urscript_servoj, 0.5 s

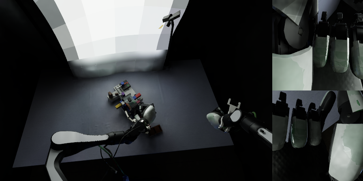R joints -64 -20 55 -113 30 -27, 321 -516 176, -27 -80 -54, -18 -50 84, 9, tips 51 91 63, 56 59 68, 21 75 0, 32 74 -16, 44 72 -32. L joints 32 -92 58 -73 -36 -162, 435 -43 77, 32 16 -94, 49 -87 2, 4, tips 37 -87 64, 38 -60 70, 15 -76 5, 31 -74 -7, 46 -73 -20. Camera 135 9 953, 45 -5 -89, -11 -99 0
servoj([-1.1202, -0.3525, 0.9531, -1.9763, 0.5150, -0.4782]) # right
rq_move(231) # right
set_thumb([0.051, 0.091, 0.063]) # right
set_index([0.056, 0.059, 0.068]) # right
set_middle([0.021, 0.075, 0.000]) # right
set_ring([0.032, 0.074, -0.016]) # right
set_little([0.044, 0.072, -0.032]) # right
servoj([0.5500, -1.6037, 1.0137, -1.2723, -0.6246, -2.8359]) # left
rq_move(244) # left
set_thumb([0.037, -0.087, 0.064]) # left
set_index([0.038, -0.060, 0.070]) # left
set_middle([0.015, -0.076, 0.005]) # left
set_ring([0.031, -0.074, -0.007]) # left
set_little([0.046, -0.073, -0.020]) # left

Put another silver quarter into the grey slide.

servoj([-1.1240, -0.3524, 0.9569, -1.9762, 0.5121, -0.4778]) # right
rq_move(235) # right
servoj([0.5497, -1.6092, 1.0188, -1.2866, -0.6232, -2.8223]) # left
rq_move(213) # left
set_thumb([0.037, -0.089, 0.065]) # left
set_index([0.038, -0.059, 0.071]) # left
set_middle([0.016, -0.076, 0.005]) # left
